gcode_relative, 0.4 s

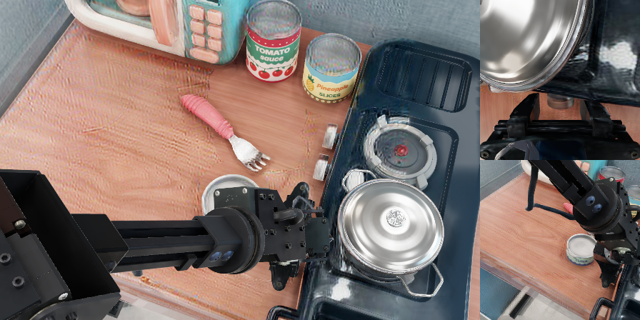R 286 -117 29, 43 4 -90, -89 -13 -43, 45. Camera 29 -170 611, 47 21 -86, 41 -91 0

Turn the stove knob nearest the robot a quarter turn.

G91 G1 X6.6 Y1.1 Z5.2 A-4.3 B29.4 C-3.2 S44.6
